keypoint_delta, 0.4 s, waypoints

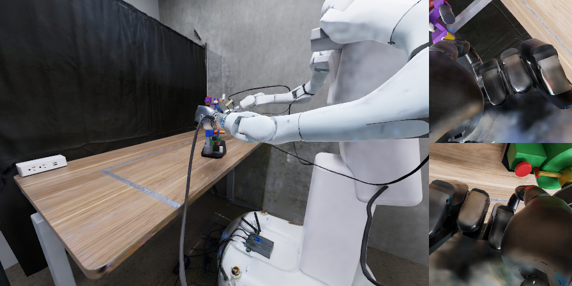R 33 178 1138, -37 85 -37, 71 0 -70, 0, tips -15 -157 236, -17 -164 237, -5 -143 145, 21 -137 143, 37 -147 131. L -20 40 712, 16 4 99, -97 19 15, 0, tips -34 165 220, -38 173 223, -20 155 132, 0 156 130, 15 166 116. Camera 294, 0 26 97, 100 0 0

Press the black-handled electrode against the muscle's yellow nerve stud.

R518497535469500530527500471t490519509i494479508m500500500r500500500l500500500 L484495469457510507537495495t490479511i494517507r500500500
